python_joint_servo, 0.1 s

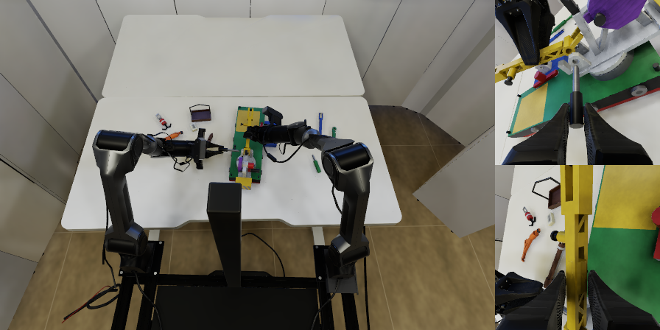R joints 21 117 -69 85 30 -51, 417 -21 114, 38 69 -62, 17 -71 -69, 19. L joints -7 119 -52 80 -58 17, 369 86 87, 28 -87 -40, -76 6 -65, 12. Camera -198 -17 968, 50 0 -87, 3 -100 2
right.servo_j([0.360, 2.044, -1.203, 1.487, 0.523, -0.882])
right.gripper.move(0.019)
left.servo_j([-0.115, 2.075, -0.910, 1.399, -1.017, 0.293])
left.gripper.move(0.012)

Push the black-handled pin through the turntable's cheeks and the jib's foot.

right.servo_j([0.360, 2.051, -1.205, 1.479, 0.520, -0.874])
right.gripper.move(0.006)
left.gripper.move(0.000)
